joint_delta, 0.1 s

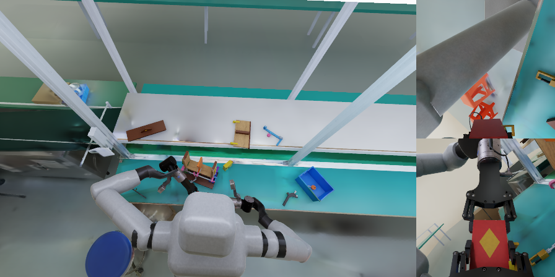R joints -8 45 -44 -100 60 0 53, 201 19 135, 5 99 11, 76 3 -64, 56. L joints -70 57 94 -109 117 -47 57, 213 68 152, -49 -62 -61, 76 3 -65, 56. Camera 12 8 1196, 49 1 -87, 6 -100 2

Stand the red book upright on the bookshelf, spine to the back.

R500500500500500500500513 L500500500500500500500459
